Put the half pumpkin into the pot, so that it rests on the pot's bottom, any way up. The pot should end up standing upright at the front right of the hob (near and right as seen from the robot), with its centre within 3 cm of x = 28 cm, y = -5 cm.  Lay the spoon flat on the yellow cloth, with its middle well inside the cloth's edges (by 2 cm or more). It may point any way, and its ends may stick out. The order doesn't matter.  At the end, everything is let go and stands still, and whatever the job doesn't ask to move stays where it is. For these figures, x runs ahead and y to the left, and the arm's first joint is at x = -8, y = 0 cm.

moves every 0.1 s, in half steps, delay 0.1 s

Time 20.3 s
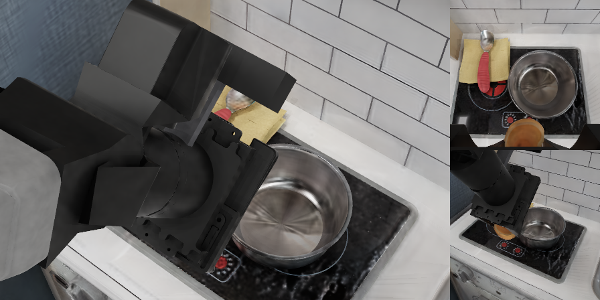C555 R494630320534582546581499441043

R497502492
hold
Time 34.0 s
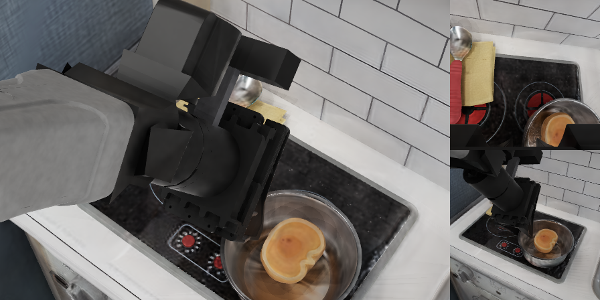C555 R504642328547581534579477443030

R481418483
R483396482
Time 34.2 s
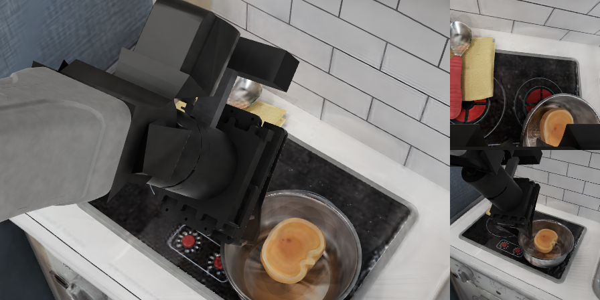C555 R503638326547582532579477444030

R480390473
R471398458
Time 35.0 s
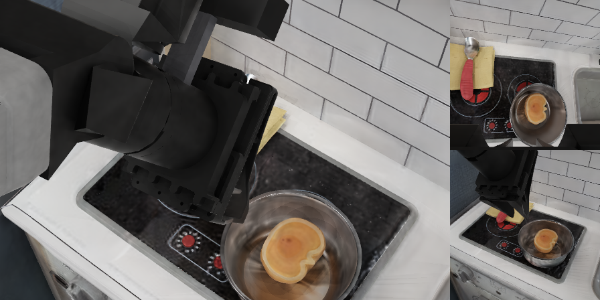C555 R500621320548581533579477443030

R496496503
R499494504
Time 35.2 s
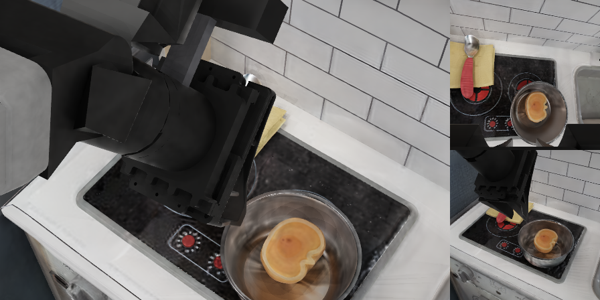C555 R500621320547582533579477443030

R501494504
R500498502
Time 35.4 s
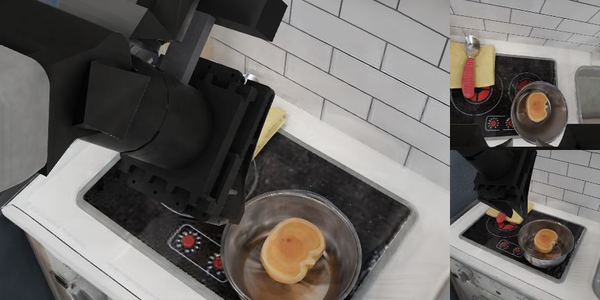C555 R500621321547581533579478443030

hold
hold
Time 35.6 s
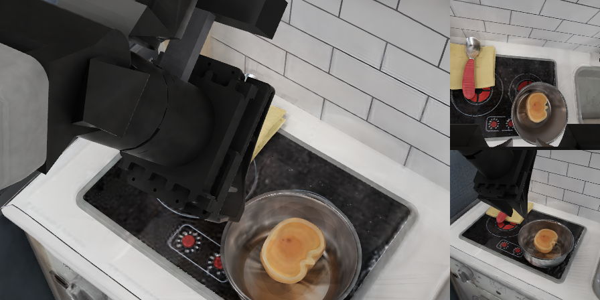C555 R500620321548581533579478442030

hold
hold
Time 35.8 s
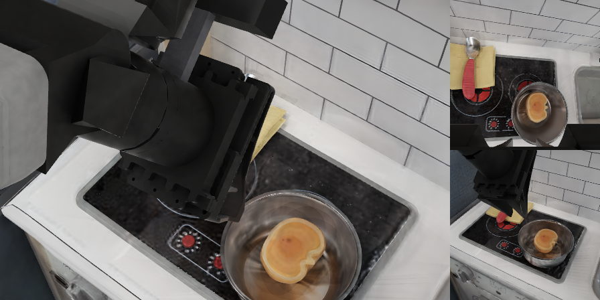C555 R500620321548581533579478442030

hold
hold
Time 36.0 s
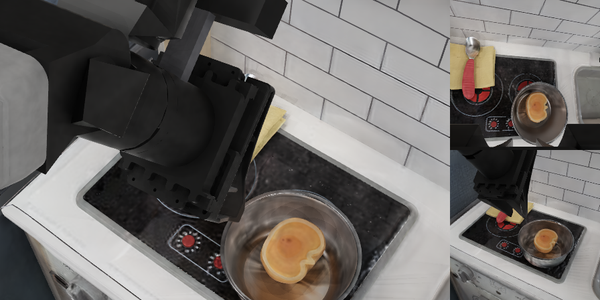C555 R500620321548581533579478442030

hold
hold
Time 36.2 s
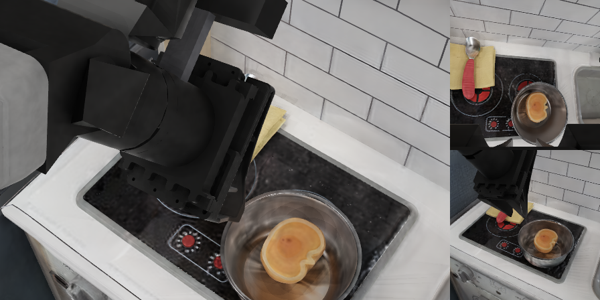C555 R500620321548581533579478442030

hold
hold
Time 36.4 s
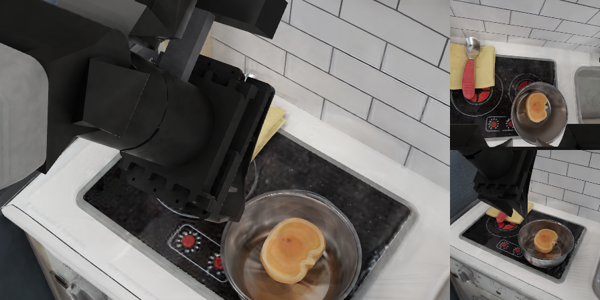C555 R500620321548581533579478442030

hold
hold
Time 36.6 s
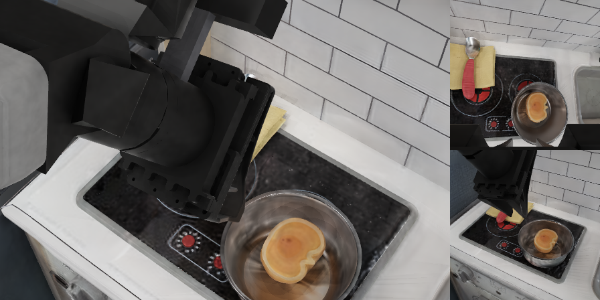C555 R500620321548581533579478442030

done
